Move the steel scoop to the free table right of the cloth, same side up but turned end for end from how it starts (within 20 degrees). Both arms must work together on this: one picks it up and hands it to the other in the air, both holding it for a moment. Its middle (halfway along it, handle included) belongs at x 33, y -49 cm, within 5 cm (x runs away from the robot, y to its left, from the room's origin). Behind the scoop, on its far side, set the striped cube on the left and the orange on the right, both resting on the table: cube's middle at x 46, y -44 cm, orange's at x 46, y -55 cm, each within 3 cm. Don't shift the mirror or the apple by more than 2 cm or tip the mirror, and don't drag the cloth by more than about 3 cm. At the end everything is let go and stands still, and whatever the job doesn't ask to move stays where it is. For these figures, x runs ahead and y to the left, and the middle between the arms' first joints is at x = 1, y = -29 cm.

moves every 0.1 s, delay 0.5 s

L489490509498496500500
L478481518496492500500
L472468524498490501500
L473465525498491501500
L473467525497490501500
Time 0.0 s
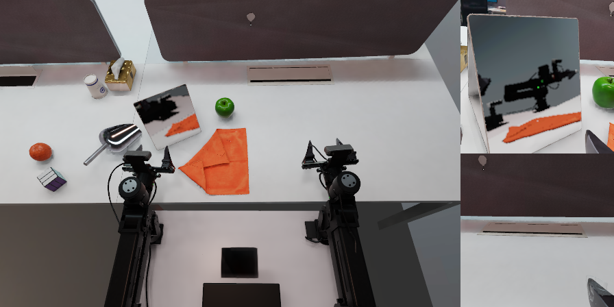C563 R573685357493500600600500507088 L432687354509503600599492491088

L472469524497490501500
L470470524496489501500
L469472524495489501500
L481484515497493500500
L493495504
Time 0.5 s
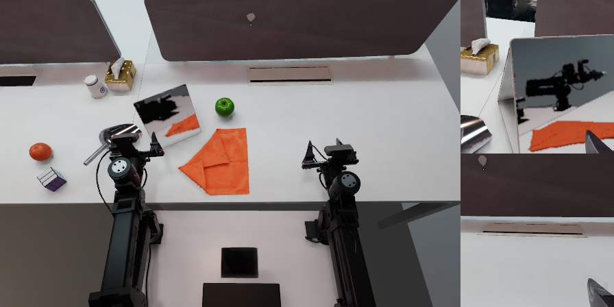C563 R573685357493500600600500507088 L421679363494513599599492507088

hold
L500498500
L500497500
L500497500
L500497501
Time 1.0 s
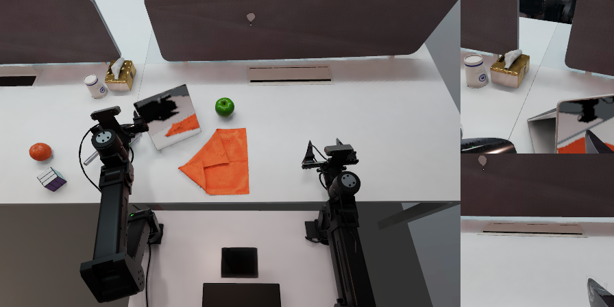C563 R573685357493500600600500507088 L409668372480519596597493522088

L500498501
hold
L497499501500499501500
L487501505498496500500
L473503510496492500500
L459507513494489499500
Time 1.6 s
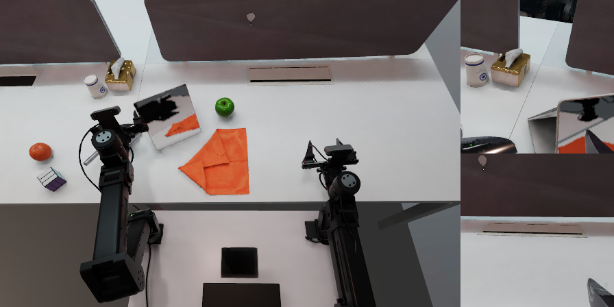C563 R573685357493500600600500507088 L408668372479519596597493522088

L446510514492485499500
L435514513491483498500
L424520508490481498500
L416526502490480497500
L412530495490480496500
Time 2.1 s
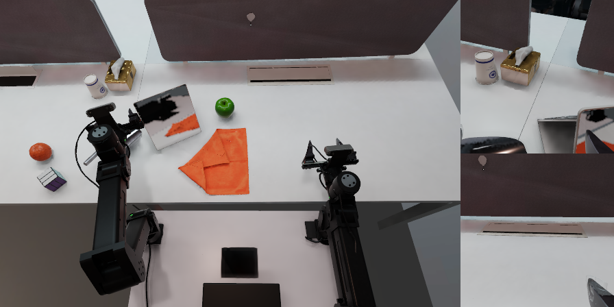C563 R573685357493500600600500507088 L402669375473523593595494529088

L410534486491480496500
L414537478491481495500
L420539472492482495500
L431537469494484495500
L444533469495487496500
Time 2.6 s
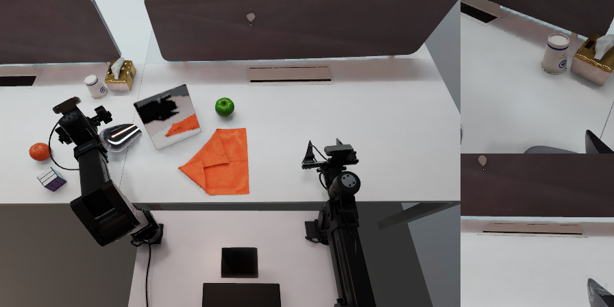C563 R573685357493500600600500507088 L366680378448540575581496558088

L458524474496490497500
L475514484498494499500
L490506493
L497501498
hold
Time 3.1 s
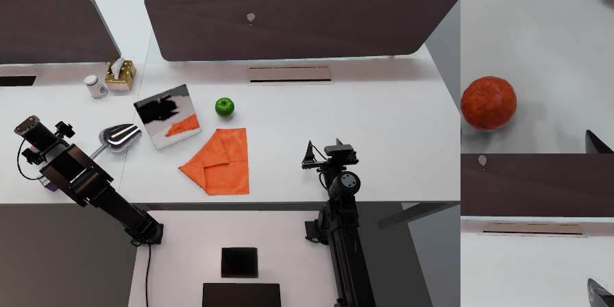C563 R573685357493500600600500507088 L327699365433555550559498581088

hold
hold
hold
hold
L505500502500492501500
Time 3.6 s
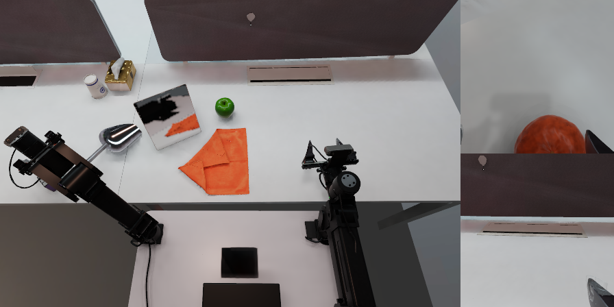C563 R573685357493500600600500507088 L319704359431558543553499585088

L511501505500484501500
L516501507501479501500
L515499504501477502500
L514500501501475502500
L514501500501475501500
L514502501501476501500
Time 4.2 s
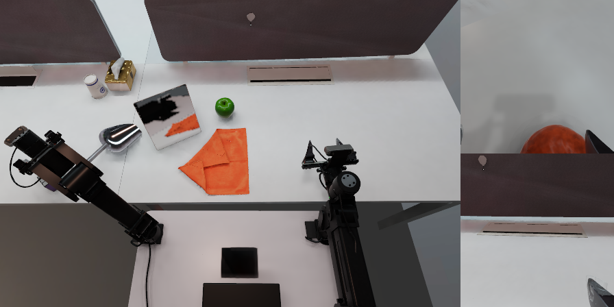C563 R573685357493500600600500507088 L319704360428557539548501588088

L515504500500476501500
L515503500500475501500
L516503499500475501500
L511503495499483501500
L510503494499485501500
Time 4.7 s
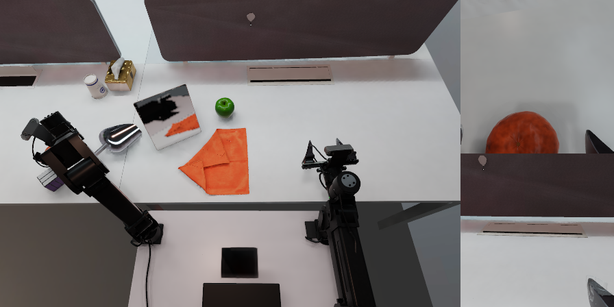C563 R573685357493500600600500507088 L326704364417554514517501599088

L509501496499485501500
L511501497498485502500
L509502495498490501500
L507501494498491501500
L507498496498490502500
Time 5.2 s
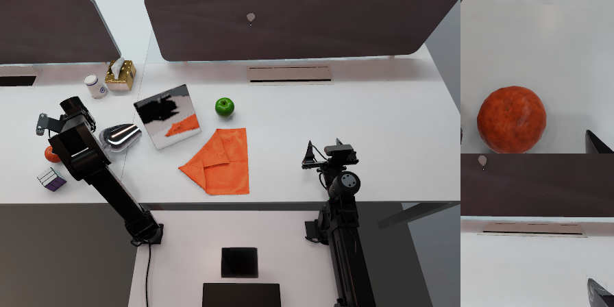C563 R573685357493500600600500507088 L332705367416552488487500599088

L509499496498488502500
L511500497497488501500
L508499495497491501500
L504499492497495502500
L502498493497498502500
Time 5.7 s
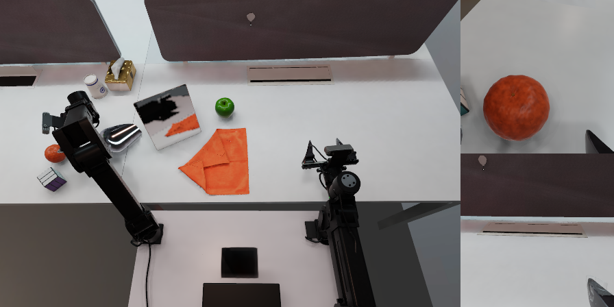C563 R573685357493500600600500507088 L335705369418552475470499595088

L501497495497499502500
L501497495497499501500
L501497495497499501500
L501498496
L500499498
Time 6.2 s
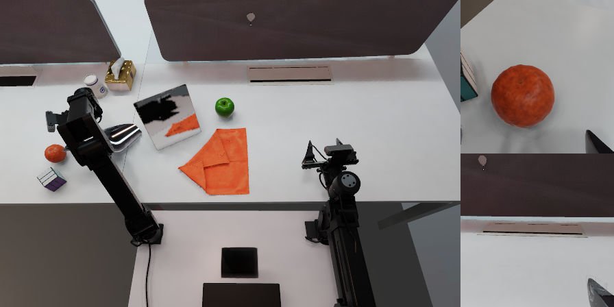C563 R573685357493500600600500507088 L337705369421551466459498591088

hold
hold
hold
L490507495
L480515490
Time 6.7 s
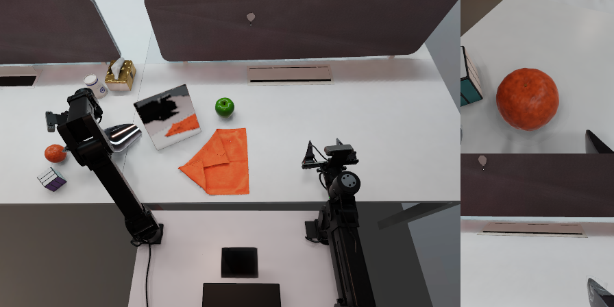C563 R573685357493500600600500507088 L337705368421550464458500591088

L474521488
L473523491
L478523495
L481522497
L485517498
L489513499
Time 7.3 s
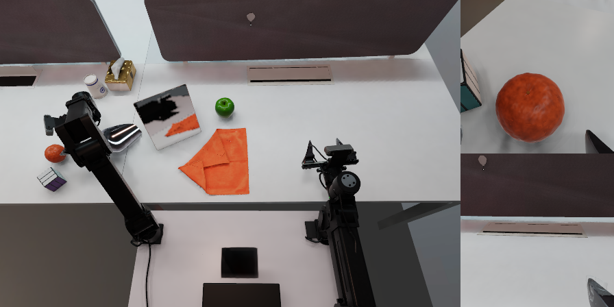C563 R573685357493500600600500507088 L333708365421549463458500591088

L494508501501502499460
L498505503501502499460
L499503503501501499460
L500503502501501499460
L500503502501501499460
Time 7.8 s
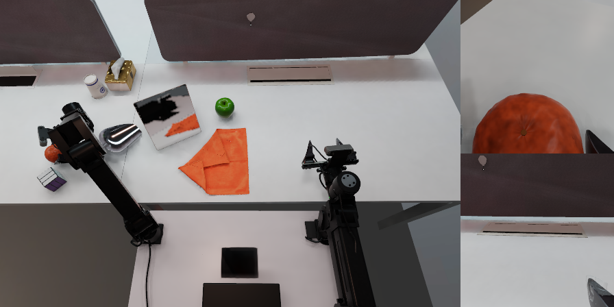C563 R573685357493500600600500507088 L324717361421549462457500590088

L500503502501501499460
L504485503501502499490
L509468503501504499490
L522457503500509500490
L531454505500512501490
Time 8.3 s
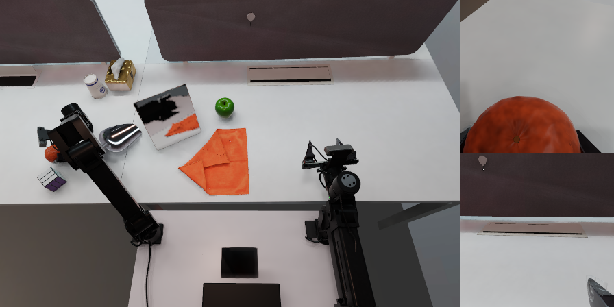C563 R573685357493500600600500507088 L323718361421548463458500591073

L540460509500516500490
L544463509500518501490
L547464509500520501490
L547464510501520501490
L547463509501519501490
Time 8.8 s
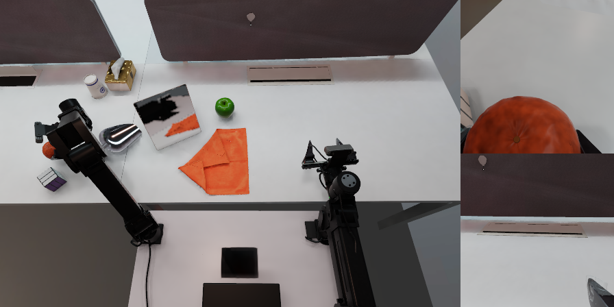C563 R573685357493500600600500507088 L329708361419550469465500594073

L547464509500519501490
L548466508499519501490
L548467507499519501490
L549467506499520500490
L549467506499520500490
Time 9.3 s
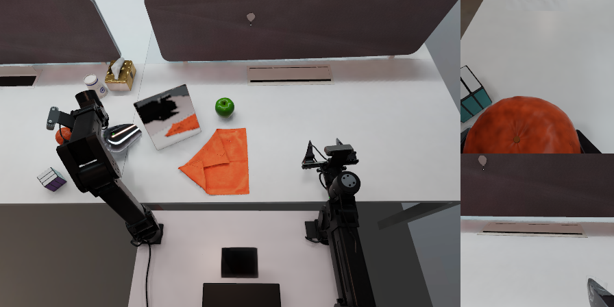C563 R573685357493500600600500507088 L351691366414550495494500600073

L548467506499519500490
L548465507500519501490
L548465506500519501490
L549465506500519500490
L548465506500519500490
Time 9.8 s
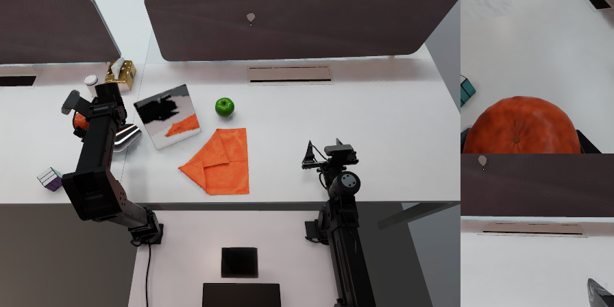C563 R573685357493500600600500507088 L375674371416550523527500596073

L548466505500519500490
L548466505500519501490
L548466505500519501490
L548466506499519501490
L548467506499519501490
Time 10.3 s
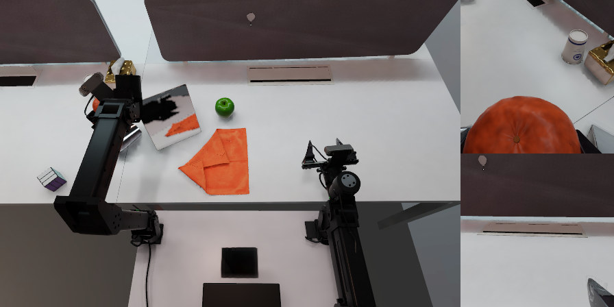C563 R573685357493500600600500507088 L399658375428550549556500583073

L529481503499512501490
L510494500499504500490
hold
L500498500
L500497501
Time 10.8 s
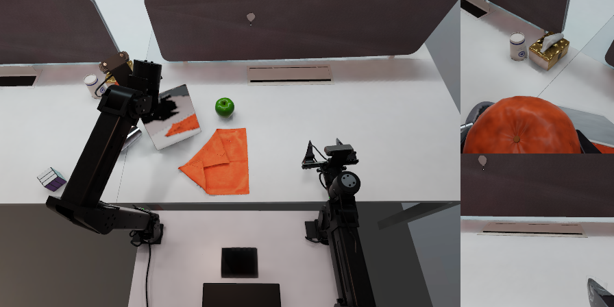C563 R573685357493500600600500507088 L423642379447549569579499561073

L500497501
L500498500
hold
hold
L504500504501502500490
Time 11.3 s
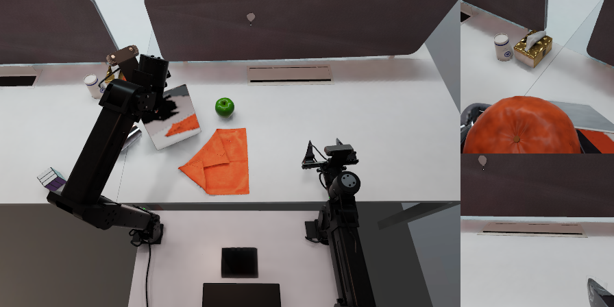C563 R573685357493500600600500507088 L428639380452550572584501555073

L516504514500506500490
L535510529498511499490
L557518542496518498490
L575524549496524498490
L591530551497528498490
L606536550498532498490
L618542544499535498490
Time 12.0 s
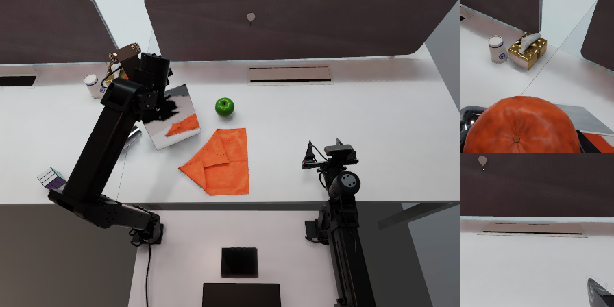C563 R573685357493500600600500507088 L431639383455550574586500552073

L626547534500537498490
L630551521501538498490
L629554508503538498490
L623554495505537498490
L613552484506536497490
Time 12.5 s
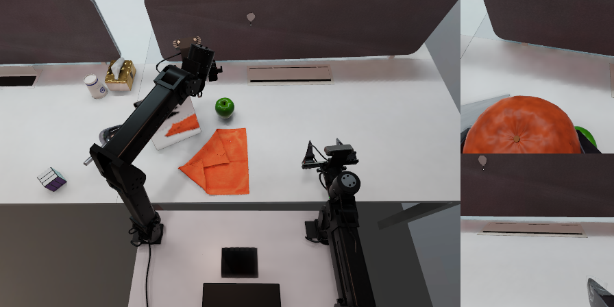C563 R573685357493500600600500507088 L472656407490557581599500513073

L600548475506533496490
L585542471507529496490
L568533471507524496490
L550522476506518496490
L531508485504512497490
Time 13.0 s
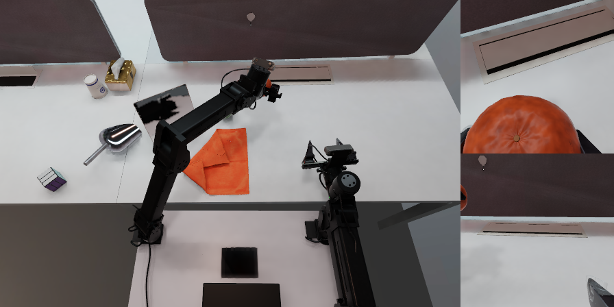C563 R573685357493500600600500507088 L531687414537558572589498455073

L514497495503506497490
L505492499502502498490
L503492500
L503494500
L502495499
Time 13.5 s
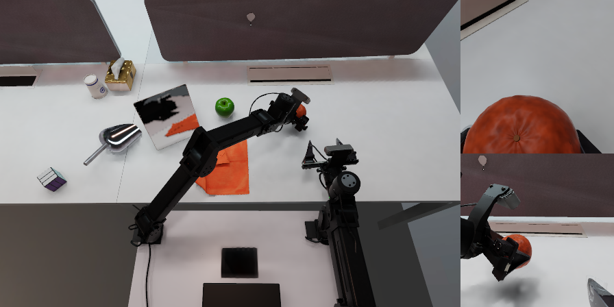C563 R573685357493500600600500507088 L564709402564553556566499425073

L502497499
L502498499
L501498499
L501498499
L501499499
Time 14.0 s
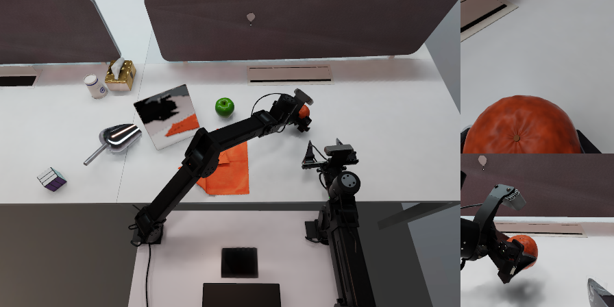C563 R573685357493500600600500507088 L566708402566551555564500423073

L501499499
hold
L504511502
L508523505
L508527506
L506524504
L504511504
L503503504
L501502503501500499516
L500502502500500499516
L500501502500500499513
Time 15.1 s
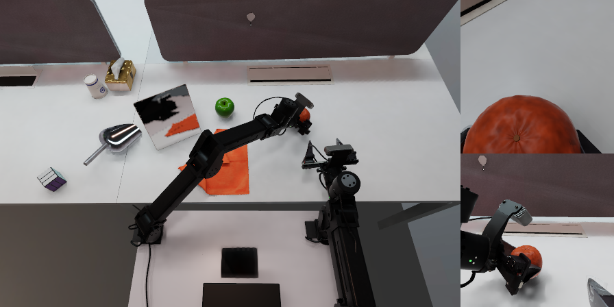C563 R573685357493500600600500507088 L568716403566552554563500423073

L499503502
L498504502
L498504502
L498503501
L489488494
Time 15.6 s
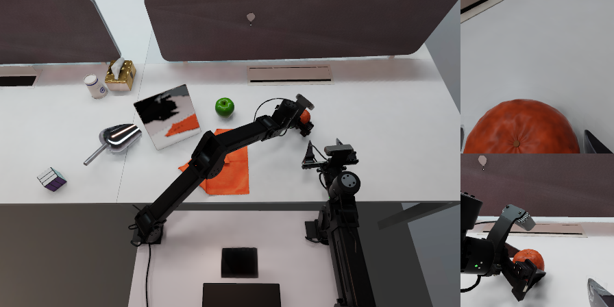C563 R573685357493500600600500507088 L570717403567550554563500422086

L479471486500500501500
L471453486503499502460
L468443488505499501460
L461452489506499505473
L455461489505498509492
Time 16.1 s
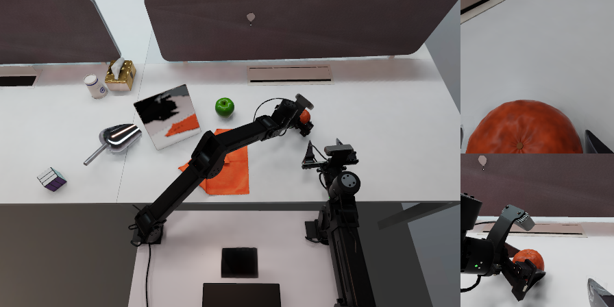C563 R573685357493500600600500507088 L569719403567551554563500422087

L451463489505498511500
L450463488505498511500
L450463488505498511500
L449465488505498512500
L449465488505499512500
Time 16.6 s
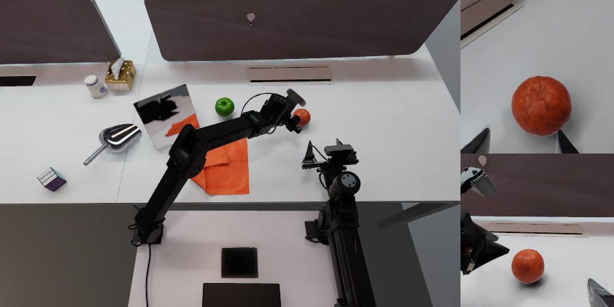C563 R573685357493500600600500507088 L554700396564553556563505423047

L449466487505499512500
L449467487505498512500
L449468486505498513500
L448468487504498513500
L448468487504499513500
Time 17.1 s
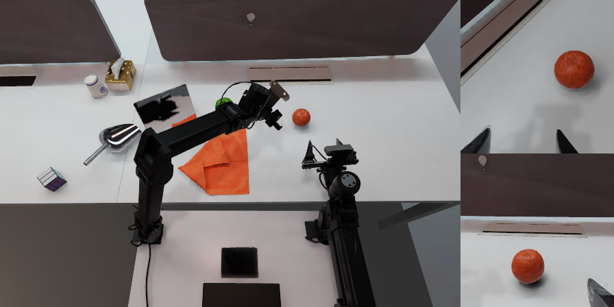C563 R573685357493500600600500507088 L532681389554558561562521425047

L448467487504499512500
L449466486504498512500
L449466486504498513500
L449467486504498513500
L448468486504499513500
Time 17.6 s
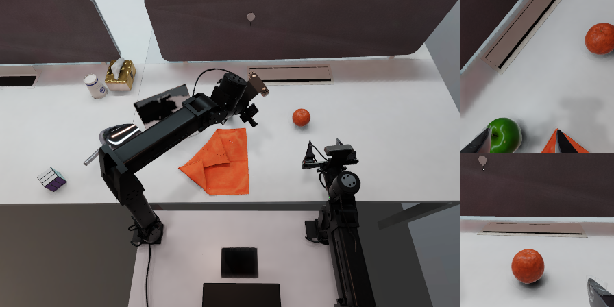C563 R573685357493500600600500507088 L509664383543561567559537428047

L449468485504499513500
L468482490502499509500
L486496495500499505500
L497505499499500503500
L498504500
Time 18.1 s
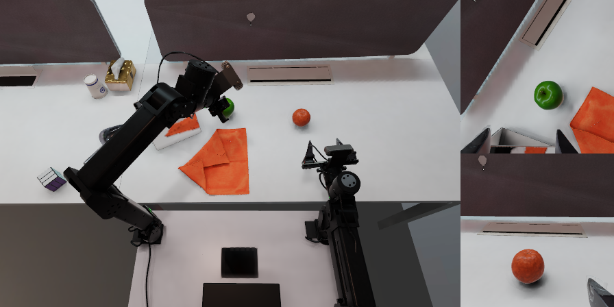C563 R573685357493500600600500507088 L486645377532562572553551432047

L498503500
L498502500
L498502500
L498501500
hold
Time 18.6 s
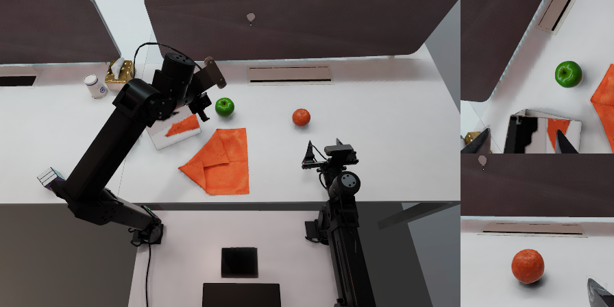C563 R573685357493500600600500507088 L476638374526562574548558434047

hold
hold
L497502501500499501500
L488506506500497503500
L475513513501493505500
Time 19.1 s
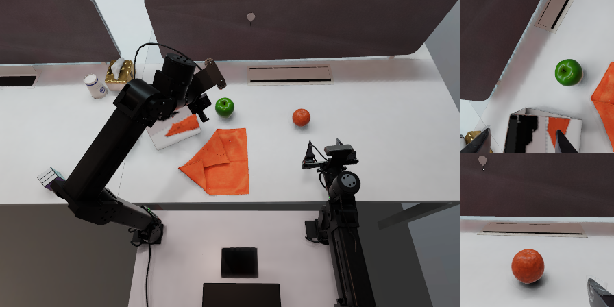C563 R573685357493500600600500507088 L476638374526562574548558434047

L461520519502489508500
L449525522503487511500
L438530521502485513500
L428534516501483515500
L420538509500481516500
L415542500499480517500
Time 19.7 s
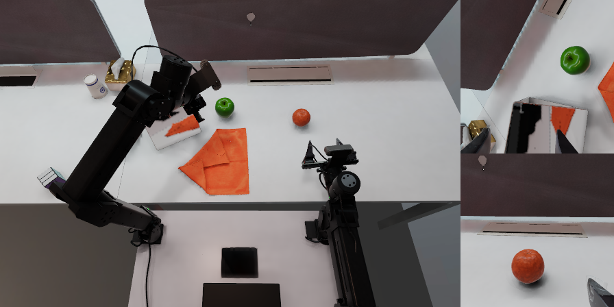C563 R573685357493500600600500507088 L469643376517564575549560437047

L413543490497480517500
L415543479495480517500
L420543469494480517500
L427542461493481516500
L435538456492482514500
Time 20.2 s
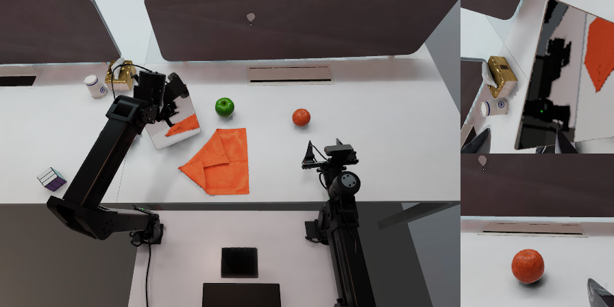C563 R573685357493500600600500507088 L434662382480566572549571449047

L446533454492484512500
L457529456492486510500
L468524462493489508500
L477517471495492506500
L487508482497495504500
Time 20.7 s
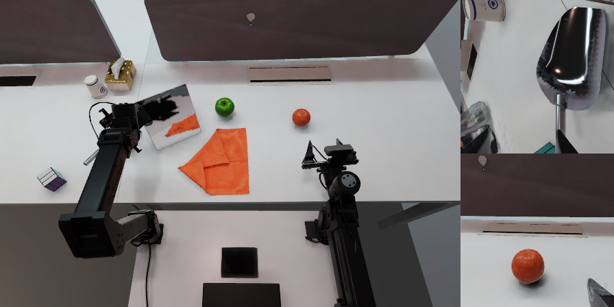C563 R573685357493500600600500507088 L395686365441564550546577455047

L494502494499498502500
L498499499
hold
hold
hold
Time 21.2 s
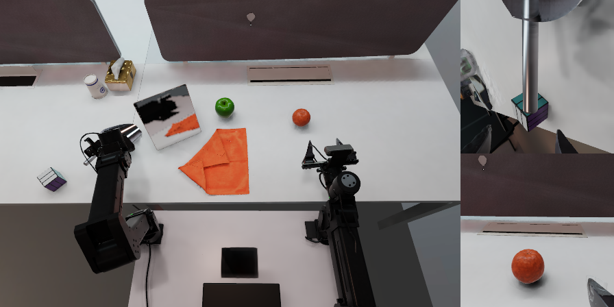C563 R573685357493500600600500507088 L378699346426561529545577454047

hold
L493507507499496500500
L486514513498493500500
L481515514499494501500
L479512513501496501500
L481510510
L484508509
L488506508
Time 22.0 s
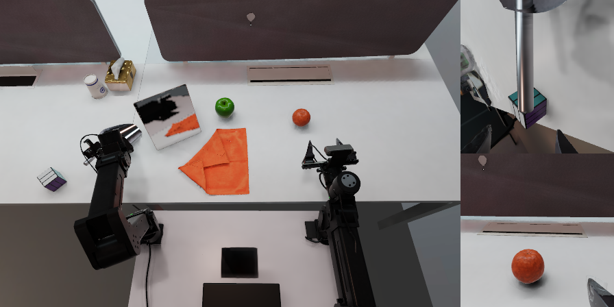C563 R573685357493500600600500507088 L376701346425561524546575453047

L492506506
L496503504501501500460
L499501503501501500460
L500501502500501500468
L501501501500500500488
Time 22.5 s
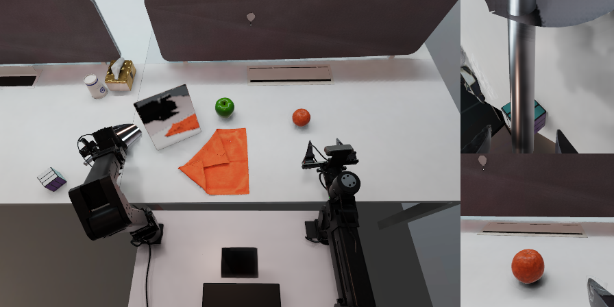C563 R573685357493500600600500507088 L368708350423561519548575455047

hold
hold
hold
L500485500
L500469500
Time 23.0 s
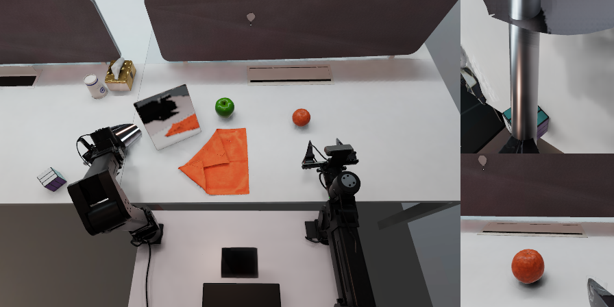C563 R573685357493500600600500507088 L366709351423560520547576455004

L500458501
L499454502
L500472501
L500488500
L500496500
L499495502
L499494503
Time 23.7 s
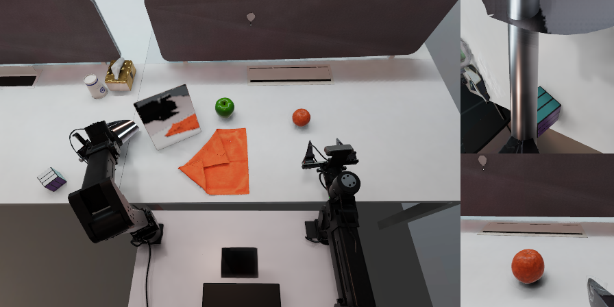C563 R573685357493500600600500507088 L366699350423561519548575454004

L499494503
L499494503
L499495502
L499496502
L499498501
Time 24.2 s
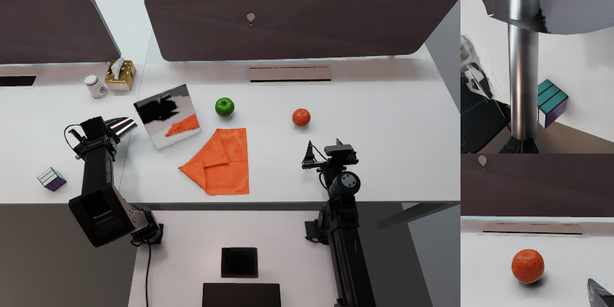C563 R572685357493500600600500507088 L366695350424562519548574453004

hold
hold
hold
R489501500497495502460 L497497486500508500497
R479501500494489504460 L494494472500515500497
R482500500494491504472 L496497476498515500497
